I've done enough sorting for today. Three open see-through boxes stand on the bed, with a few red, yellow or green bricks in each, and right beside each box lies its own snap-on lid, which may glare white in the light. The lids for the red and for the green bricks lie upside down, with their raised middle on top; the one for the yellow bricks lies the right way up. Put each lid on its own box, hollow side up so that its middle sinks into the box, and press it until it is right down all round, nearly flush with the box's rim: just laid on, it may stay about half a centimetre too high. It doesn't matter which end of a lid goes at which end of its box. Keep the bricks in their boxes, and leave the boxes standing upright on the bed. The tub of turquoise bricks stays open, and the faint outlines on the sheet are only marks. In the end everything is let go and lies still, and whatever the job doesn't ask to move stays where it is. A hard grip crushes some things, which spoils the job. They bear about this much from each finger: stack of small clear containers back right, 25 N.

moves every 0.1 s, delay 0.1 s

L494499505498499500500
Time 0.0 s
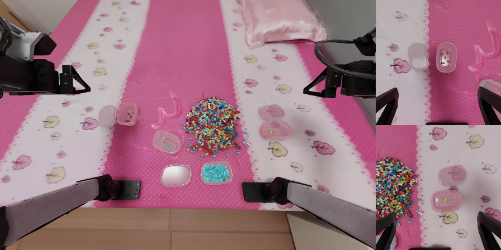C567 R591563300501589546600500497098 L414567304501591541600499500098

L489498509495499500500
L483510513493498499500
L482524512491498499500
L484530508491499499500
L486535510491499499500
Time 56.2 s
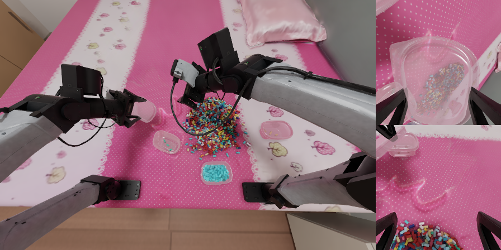C567 R489588322434566537521469593097 L452600311548574548533434568074

R446485506521471507500 L488486539504479480500
R446487505521471507500 L487486540504479480500
R447488504520472507500 L488485540505480481500
R458490501515478507500 L492485531506486485500
R462491500514480507500 L493485528506488486500
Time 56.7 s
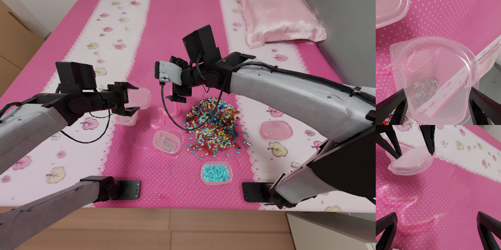C567 R476587326424558530497450586097 L446600324545565561499432574074

R464492499513481507500 L493485525506489487500
R463492500513482507500 L492487525506489488500
R467494498511484507500 L494488520505492490500
R470497497509485506500 L497488514505495493500
R472497497508486506500 L499488510505498496500
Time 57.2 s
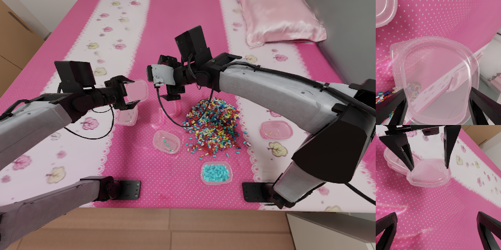C567 R469587328420553527486439578097 L443599330543560567482433572074

R473497497507487507500 L499489508505500497500
R474498496507487506500 L499490506505501498500
R474498496507488506500 L499491506505501499500
R474498496507488506500 L500491505505501499500
R476498496505489506500 L501492504504501499500
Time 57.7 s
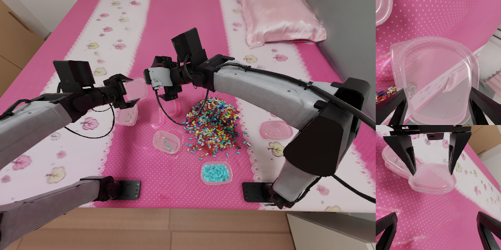C567 R465587329417550524480433572097 L443598331543558569480432570074

R479497495503490506500 L501494503503501499500
R482496495502492506500 L501496501
R483496494501493506500 L501497501
R484496495501493505500
R484497495501493505500
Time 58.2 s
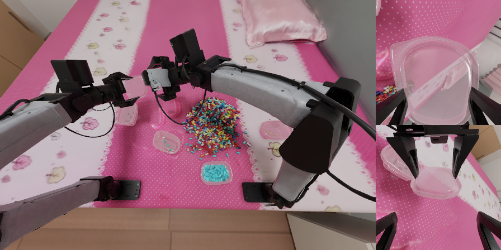C567 R463587329415549522479431570097 L443596332544556570480430569074

R487498495501494504500
R491499495500496503500
R496499497
R499498500
hold
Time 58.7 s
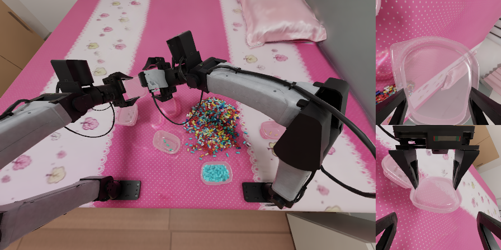C567 R460587327412545518478430568097 L443596332545556570480430569074

hold
R501501502
R501502501
R501502501
R501502501
R501502501
R501502501
R501502501
R501502501
R501502501
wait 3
R492509503499501501500
R482516505
R474519506499500502500
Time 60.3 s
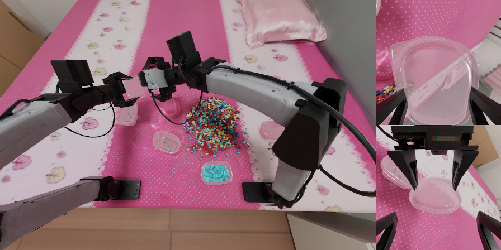C567 R459589328413545518479431569097 L443596332545556570480430569074

R470516504
R473507502501500503500
R477500502502500504500
R484497500502500503500
R490496499
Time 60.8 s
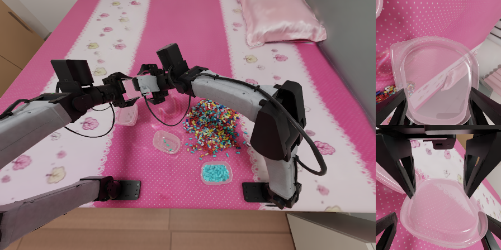C567 R450596330412544517479432570097 L443597332544556570479431569074

R495494499501500502495
R496493499501499502495
R496494498501499501492
R497495498501499501492
R497497497501499501492
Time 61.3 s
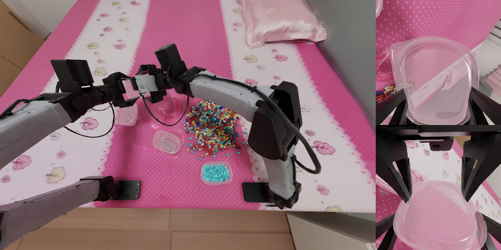C567 R449595331412543518481431570087 L443596332544556570479431569074

R498499497500499500492
R498499498500499500492
R498499498500499500495
R498499498500499500495
R499500498500499500506 L500499500501501500524
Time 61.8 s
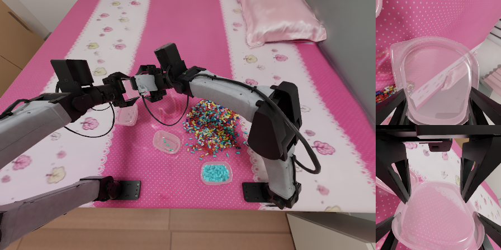C567 R449595331412543518481431569085 L443596332544556570479430569074

R499500497 L500499500501501500524
R499500498 L500500500500501500514
hold
R502501502
R502501502 L500502498
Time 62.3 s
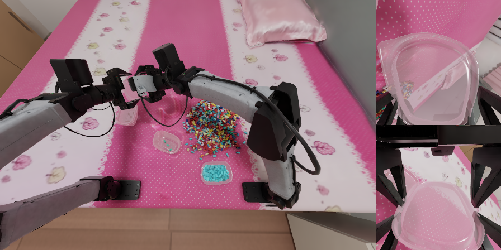C567 R448594330411543518480430569085 L443596332545555570480430568097

R502502502 L496497492
R502501502 L493493487
R502502502 L491490484
R502501502 L494492486
R502501501492504501500 L496495487
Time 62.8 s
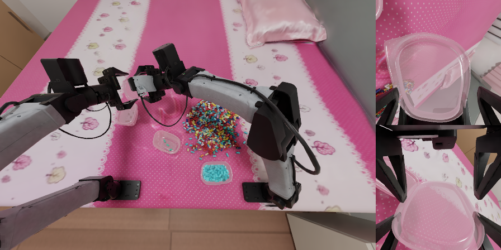C567 R448594329411543517480431569085 L441592329545554571480429567097

R501501501486507503500 L496499488
R501500500482509504500 L495499488
R501500500480510504500 L496497488
R501500500480510504500 L497496489
R501500501480510504500 L497496489
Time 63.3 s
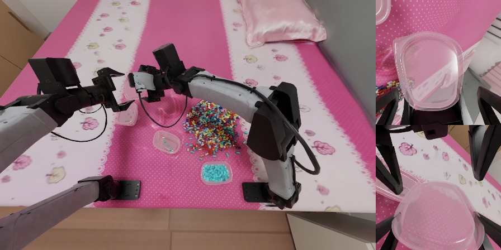C567 R448595329411543517488443582085 L439591326545555571480429568097

R501500501480509504500 L496497490
R501500501466516507500 L497499492
R500500500451523510500 L499501493
R500499500439529513500 L500501495
R500500500432532514500 L500501496
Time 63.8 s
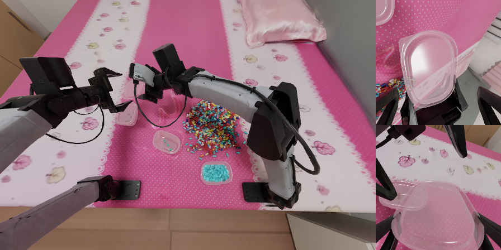C567 R448595329411543517510482598085 L438590325545555570480429568097

R501500501429534515500 L500501496
R501499501428535515500 L500501496
R501500501427535515500 L500501497
R501500501427535515500 L500501498
R501500501427535515500
